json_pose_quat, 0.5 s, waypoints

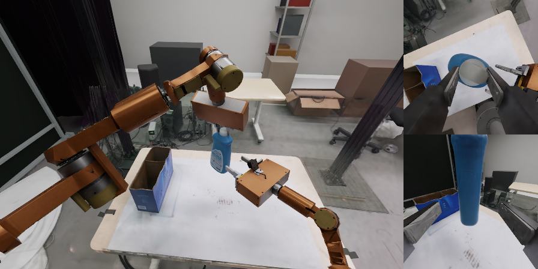R 802 -131 272, 78 61 -14, 62 -79 -1, 72. L 856 -81 380, 36 -21 -91, -49 -87 0, 30. Base. Camera 367 -1 726, 80 -1 -60, -1 -100 1
{"right": {"position": [0.802, -0.131, 0.272], "rotation": [0.217, -0.715, -0.243, -0.619], "gripper": 0.072}, "left": {"position": [0.856, -0.081, 0.380], "rotation": [0.056, 0.945, -0.247, 0.206], "gripper": 0.030}, "base": [0.000, 0.000, 0.000]}

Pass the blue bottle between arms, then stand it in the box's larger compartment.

{"right": {"rotation": [0.217, -0.714, -0.243, -0.620]}, "left": {"position": [0.875, -0.022, 0.382], "rotation": [0.073, 0.920, -0.334, 0.190], "gripper": 0.000}, "base": [0.000, 0.000, -0.005]}
